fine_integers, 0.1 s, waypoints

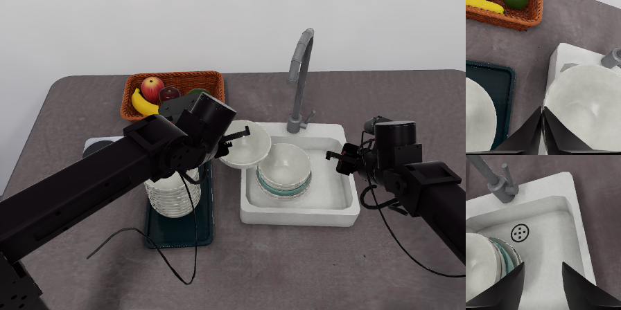R 353 -259 168, 72 11 -69, -14 -94 -30, 32. L 364 34 227, 70 -15 -70, 7 -96 28, 2. Camera -116 4 781, 63 -2 -78, -3 -100 -1
35267,-25858,16793,-26651,3674,-11101,3178,36410,3448,22690,26847,2565,10841,239

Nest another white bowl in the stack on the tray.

36375,-22634,16946,-26602,3897,-11202,3164,35003,10973,24034,26826,4736,11432,0
